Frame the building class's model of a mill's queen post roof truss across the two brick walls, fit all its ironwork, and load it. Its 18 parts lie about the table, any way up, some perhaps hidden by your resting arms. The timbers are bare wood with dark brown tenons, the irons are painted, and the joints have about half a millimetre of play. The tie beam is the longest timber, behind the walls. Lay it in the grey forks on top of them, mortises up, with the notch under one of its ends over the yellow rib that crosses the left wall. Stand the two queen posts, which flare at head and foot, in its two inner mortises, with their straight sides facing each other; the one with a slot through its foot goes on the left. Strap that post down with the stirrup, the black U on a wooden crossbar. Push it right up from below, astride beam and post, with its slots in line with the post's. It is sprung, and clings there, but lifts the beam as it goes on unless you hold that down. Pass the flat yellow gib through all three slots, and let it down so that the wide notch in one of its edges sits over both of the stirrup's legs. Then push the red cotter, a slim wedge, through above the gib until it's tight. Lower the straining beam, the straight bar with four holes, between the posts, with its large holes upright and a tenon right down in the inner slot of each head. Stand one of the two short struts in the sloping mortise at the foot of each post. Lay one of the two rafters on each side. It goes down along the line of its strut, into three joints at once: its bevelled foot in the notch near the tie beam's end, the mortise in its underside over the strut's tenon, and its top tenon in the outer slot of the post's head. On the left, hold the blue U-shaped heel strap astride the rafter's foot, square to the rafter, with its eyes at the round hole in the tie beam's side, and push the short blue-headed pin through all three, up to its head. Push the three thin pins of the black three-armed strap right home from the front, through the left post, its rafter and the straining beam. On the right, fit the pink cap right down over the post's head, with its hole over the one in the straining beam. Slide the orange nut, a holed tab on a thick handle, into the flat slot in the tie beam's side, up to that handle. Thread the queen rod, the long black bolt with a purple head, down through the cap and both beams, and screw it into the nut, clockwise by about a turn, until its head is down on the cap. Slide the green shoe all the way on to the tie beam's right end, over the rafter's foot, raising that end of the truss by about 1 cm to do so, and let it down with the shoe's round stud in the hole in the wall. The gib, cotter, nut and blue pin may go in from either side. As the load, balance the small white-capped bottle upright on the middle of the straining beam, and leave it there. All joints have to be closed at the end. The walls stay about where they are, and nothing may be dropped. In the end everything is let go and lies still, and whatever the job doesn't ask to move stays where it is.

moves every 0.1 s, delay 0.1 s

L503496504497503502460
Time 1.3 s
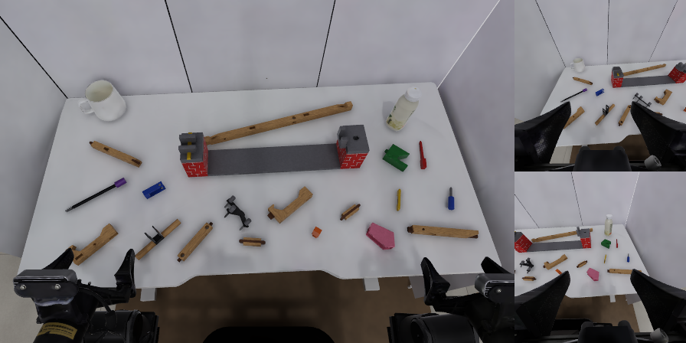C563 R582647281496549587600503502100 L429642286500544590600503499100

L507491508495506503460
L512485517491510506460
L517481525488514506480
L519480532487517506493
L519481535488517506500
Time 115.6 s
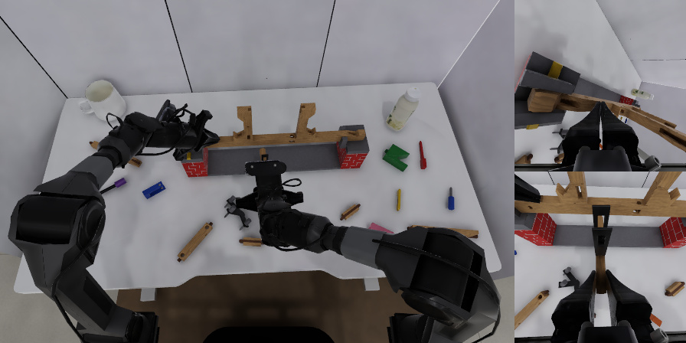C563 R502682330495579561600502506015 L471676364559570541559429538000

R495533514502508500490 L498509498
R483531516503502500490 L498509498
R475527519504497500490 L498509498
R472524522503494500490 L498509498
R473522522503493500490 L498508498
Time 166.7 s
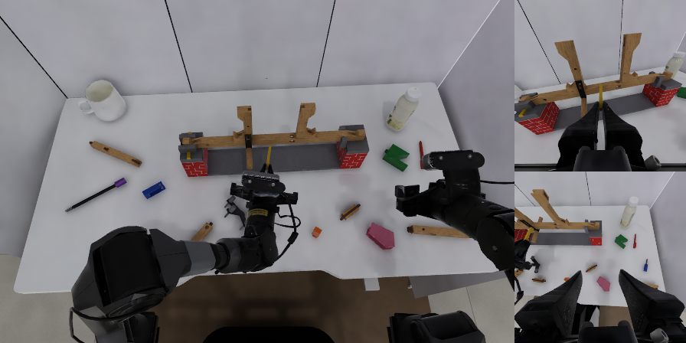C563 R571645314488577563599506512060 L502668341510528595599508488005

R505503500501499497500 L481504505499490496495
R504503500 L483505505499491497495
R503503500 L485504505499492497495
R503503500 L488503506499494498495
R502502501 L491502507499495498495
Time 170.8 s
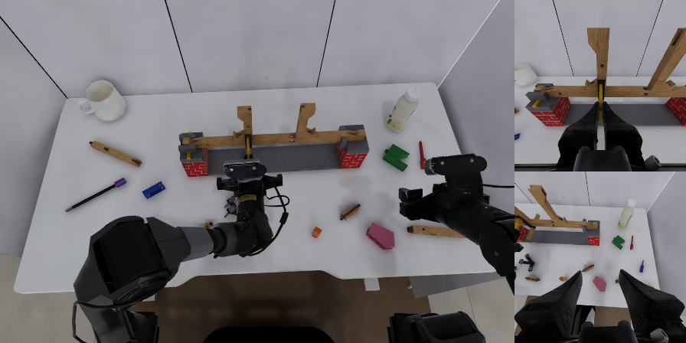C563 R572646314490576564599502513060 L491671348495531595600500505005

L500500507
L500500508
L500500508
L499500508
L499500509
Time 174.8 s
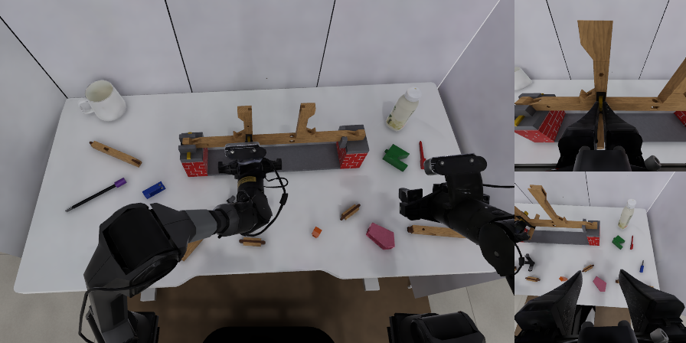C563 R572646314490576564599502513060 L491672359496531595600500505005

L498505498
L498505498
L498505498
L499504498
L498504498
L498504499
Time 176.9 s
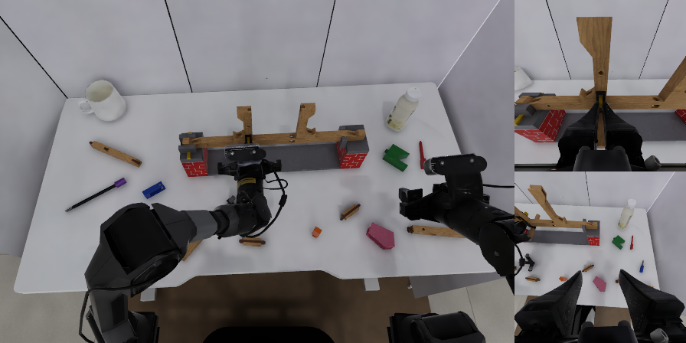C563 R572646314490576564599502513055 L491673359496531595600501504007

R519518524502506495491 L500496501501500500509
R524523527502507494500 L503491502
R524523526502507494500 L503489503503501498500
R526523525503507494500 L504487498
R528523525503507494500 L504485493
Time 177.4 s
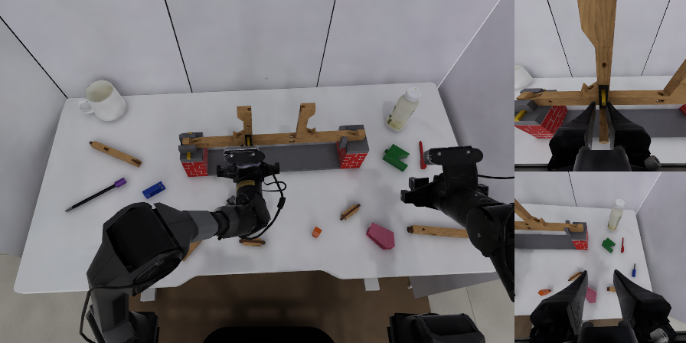C563 R581654323501575566600494506041 L490675358495533594600502505017

R528522524503507494500 L505483491
R529521523503507494500 L505480489503500498500
R530521523503507495500 L505478488504500498500
R529521522503507495500 L505477488504500498500
R529522523503506497500 L508471492503504494500
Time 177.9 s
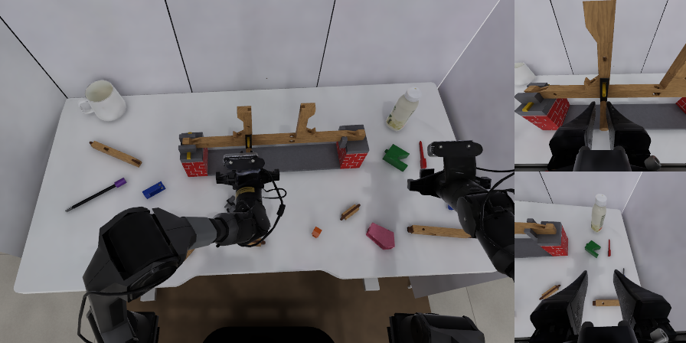C563 R593664333514573567599485496041 L490675353495534594600502505017

R528522523503505498500 L511465497503507490500
R526521522503505499500 L513463499502509488500
R522523523502504502500 L515461503502513486540
R521525525502503505500 L516459505502515485540
R516518521502502504500 L513464506502513487527
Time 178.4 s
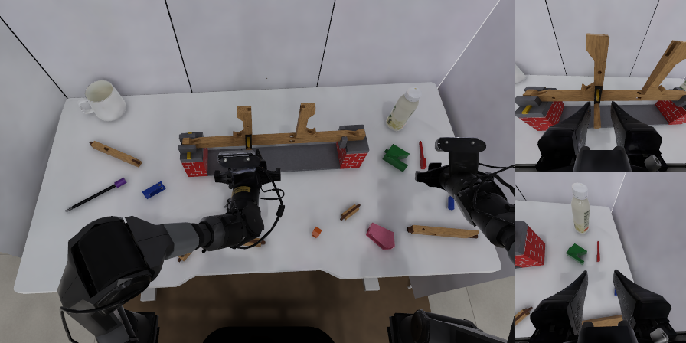C563 R605674342520571567598483488041 L493667351507535593599491496042

R511522519501501507500 L511463504502513489507
R508528518500500509500 L508462502501514489500
R507532518499500510500 L507460501501514489500
R505534518498499510500 L503455497501517490500
R504535518498499510500 L499452493500519491500
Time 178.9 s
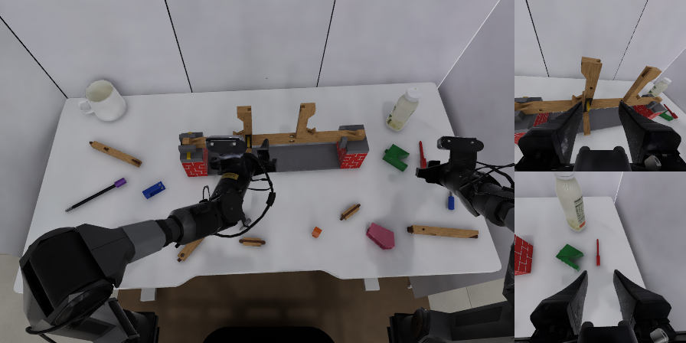C563 R609687349513574566599493488041 L495658352527536589595475481059

R502525514499500507500 L499460493501515494500
R501517511500500504500 L491464487499515498500
R502512511 L482466481498515501500
R502507509 L484470482499513501500
R502503506 L479475481498510504500
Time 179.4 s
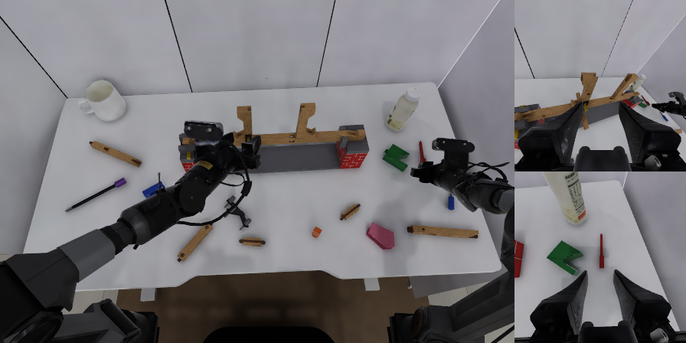C563 R610697353506576564599500490041 L490647347546539580588468465059

R502500504 L473481479497508507500
R501498503 L469484477496507508500
R501498503 L467487477496504509500
R501498503 L464491477496502511500
R501498502 L463492478496501511500
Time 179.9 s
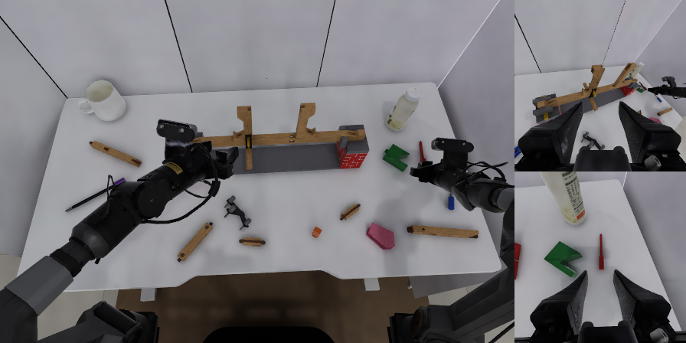C563 R610698354506576565599500489041 L479645339549551571587472460059

L462494478496499512500
L462495478496498512500
L461496479496497512500
L460496479496495512500
L460496479496494511500
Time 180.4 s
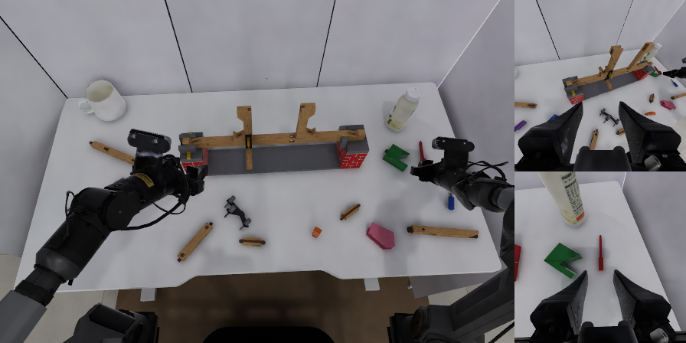C563 R610698354507576565599501489041 L463648330538565566592482465059

L461496479496493511500
L472494486498496508500
L476493488499496507500
L478492489500496507500
L478492489500496507500
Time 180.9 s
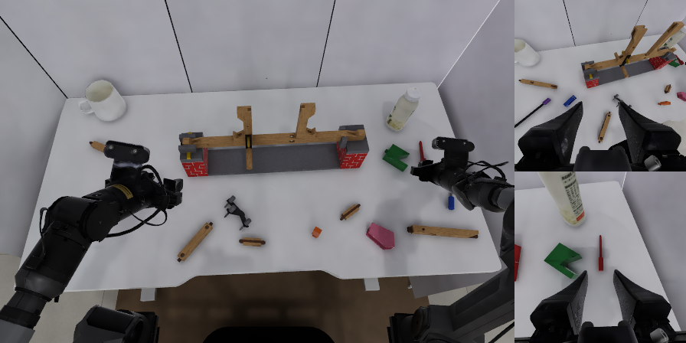C563 R610698354507576565599501489041 L451650323525574562596490474059

L480492490501496506500
L484491493501497505500
L487491494502497504500
L488490495502498504500
L488490496503498503500
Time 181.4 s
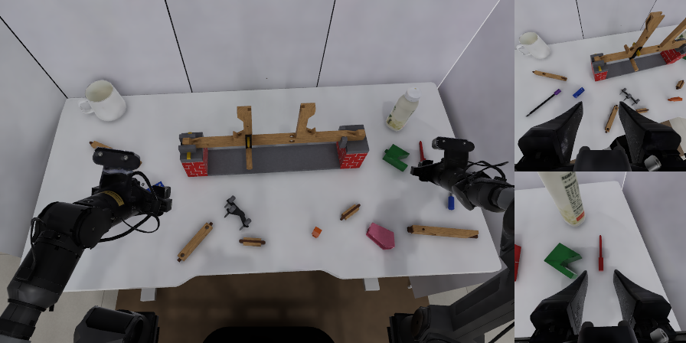C563 R610698354507576565599501489041 L445651320518578560597494479059

L488490496502498503500
L489490496502498504500
L490490495503499504500
L493489497504499503500
L495488499504500502500
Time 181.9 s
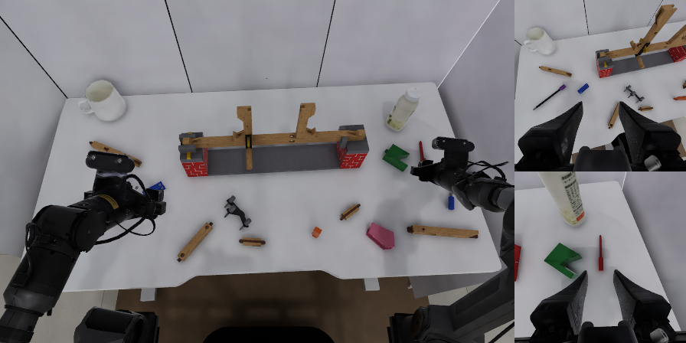C563 R610698354507576565599501489041 L442652318513580559598497482059

L496489500503500502500
L497489501504500502500
L497488501504501502500
L497488501504501501500
L498489502504501501500
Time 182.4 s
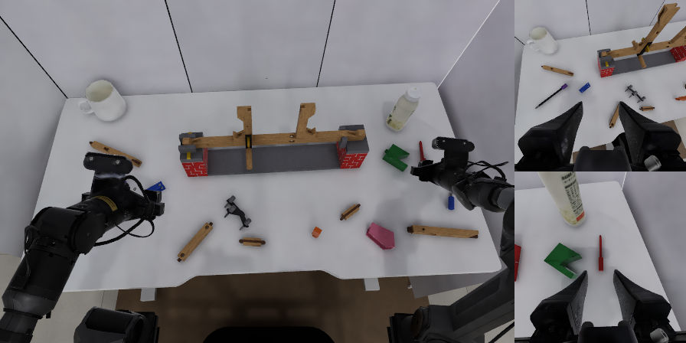C563 R610698354507576565599501489041 L441651317512580559599498483059

L499492502503501501500
L500495501
L500498500
L500499500
hold
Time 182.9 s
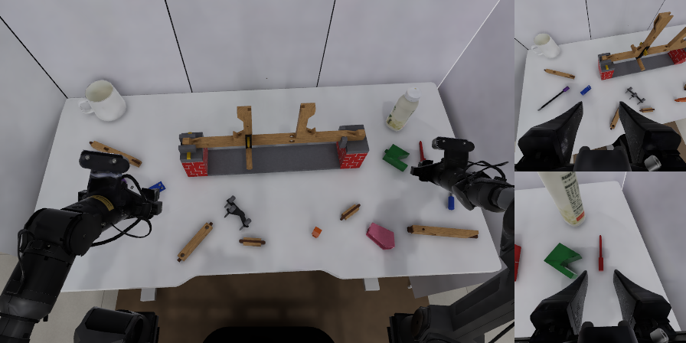C563 R610698354507576565599501489041 L440649317512578562598499482059

hold
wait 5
R501506507499501501485
R503510512499501501485
R502512512499501501493
R501513509
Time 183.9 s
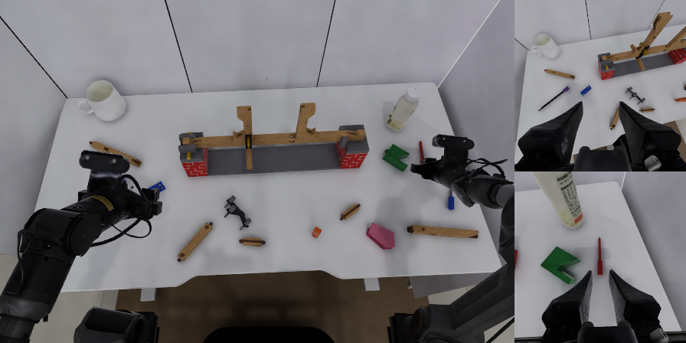C563 R611699357507576565599501488027 L440649317512578562598499482059

R500511508
R499508506
R498507506
R497507506
R497508507
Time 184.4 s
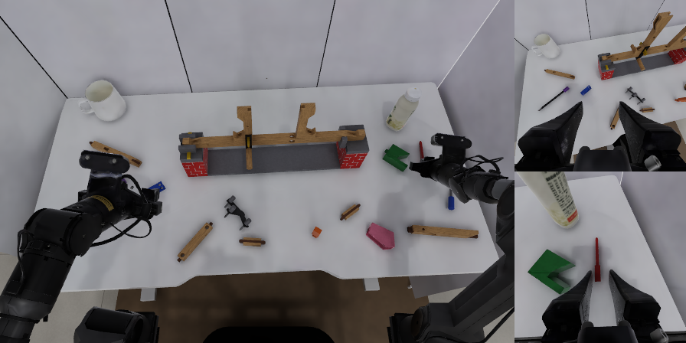C563 R613703359507576564599502486027 L440649317512578562598499482059

R497506505
R497505504
R497505504
R497504504
R496502503
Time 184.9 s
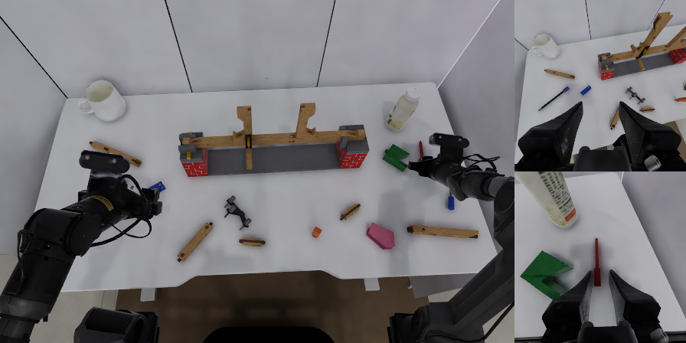C563 R613705361507576564599502486027 L440649317512578562598499482059

R496501502
R496501501
R497501501
R497501501
R497501501
R498501500
hold
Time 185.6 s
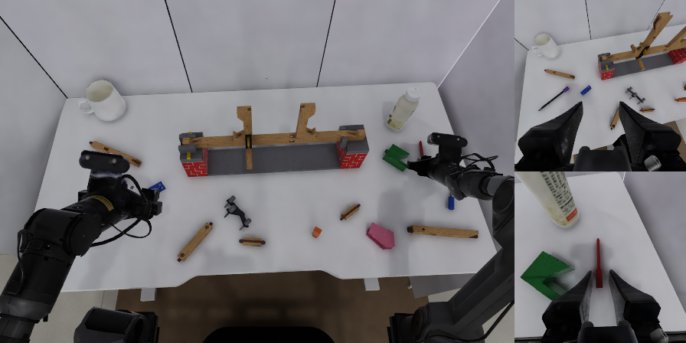C563 R612705361507576564599502487027 L440649317512578562598499482059

hold
hold
R500500499500501500474
R500500499500501500474
R500501499500500500489
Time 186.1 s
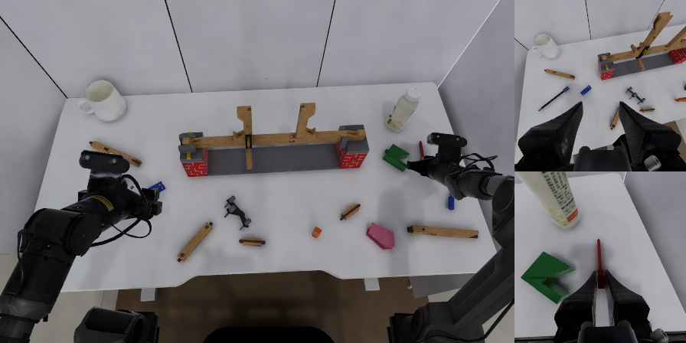C563 R612705362507576564599502487012 L440649317512578562598499482059

R500501499500500500491
R499501499500500500491
R500501499500500500491
hold
hold
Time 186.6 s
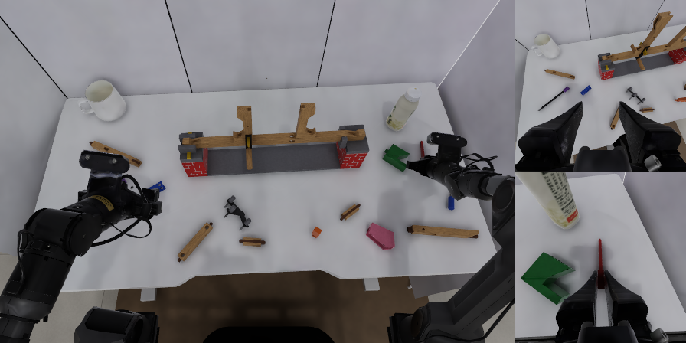C563 R612705362507576565599502487010 L440649317512578562598499482059

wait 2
R500495499
R499489499
R497483499
R495477500499499500491
R494473502499501498491
R495470504499504497491
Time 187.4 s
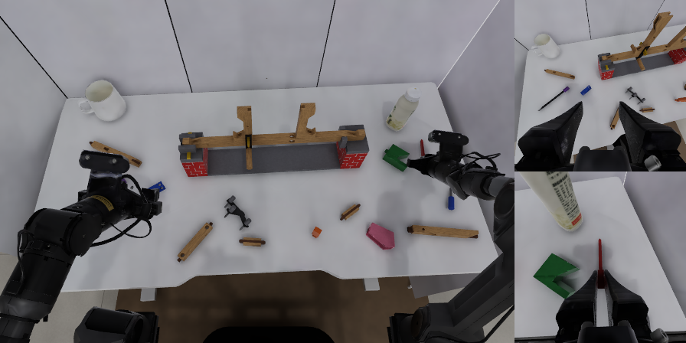C563 R611702361506576564599503487010 L440649317512578562598499482059

R495460508502510494491
R495452510505515492491
R491449508506520491491
R488449504507523492491
R483456494505523493491
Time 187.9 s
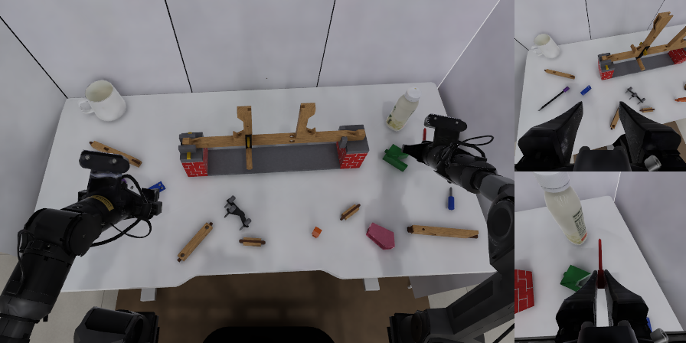C563 R605688363521575563596497472010 L440649317512578562598499482059

R481462485503522495491
R484471483501519498491
R481478480499516500491
R476481479497513500491
R473483477497512500491
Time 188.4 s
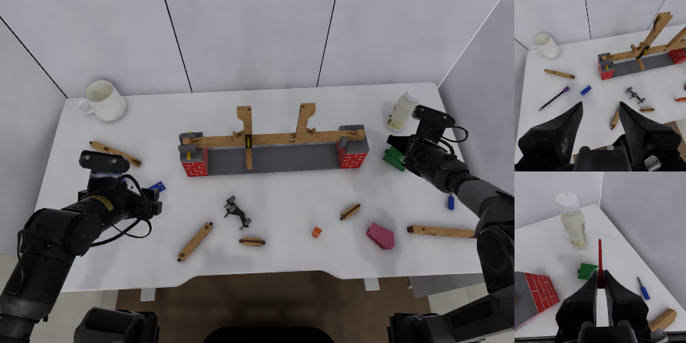C563 R595678357538574556587491451010 L440649317512578562598499482059

R469484477496509501491
R468486478496507501491
R467487479496505502491
R465488481497503501491
R464488483497501501491
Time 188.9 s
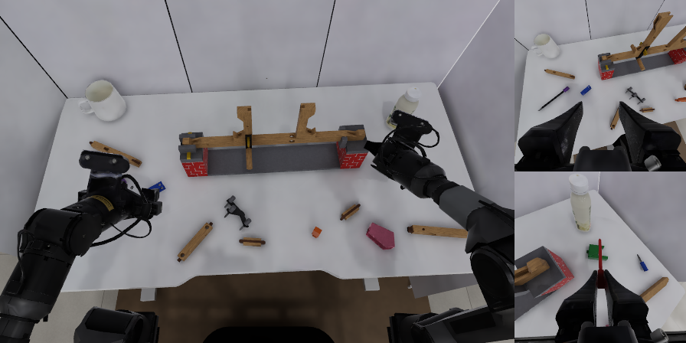C563 R580675348541579546583489446010 L440649317512578562598499482059

R464488485498500501491
R463488488499499501491
R462489490499497501491
R462490491499497501491
R461492492500495501491
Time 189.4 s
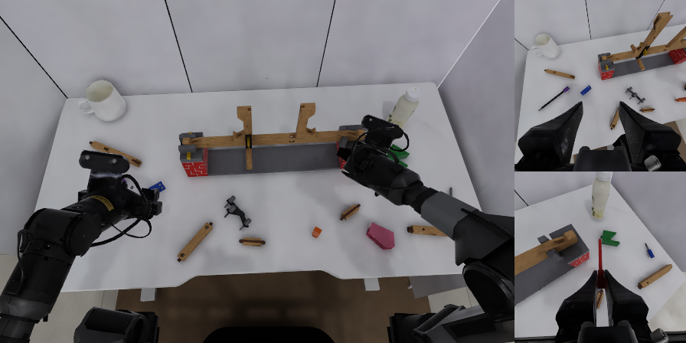C563 R563672343536581546586489451010 L440649317512578562598499482059

R460493494501494501491
R460494495501494501491
R460494497502493501491
R460494498503492501491
R460493499504492501491
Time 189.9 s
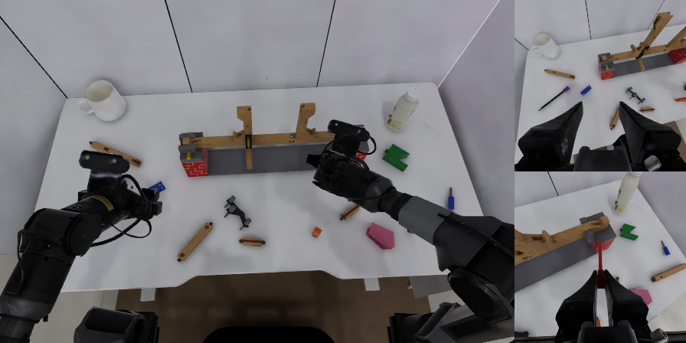C563 R544671341528582550592491462010 L440649317512578562598499482059

R459493499505491501491
R458493499505491501491
R458492500505490502491
R457492499506490502491
R456492498506490502491
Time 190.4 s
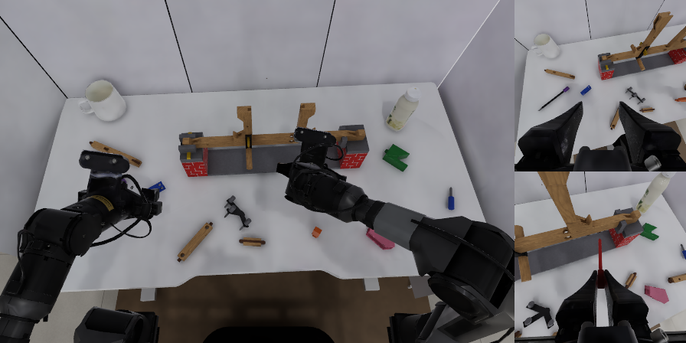C563 R527671338519581555597494475010 L440649317512578562598499482059

R456492497506490502491
R457492496506490502491
R457492495506489503491
R459492495506490503491
R472492498505493502491
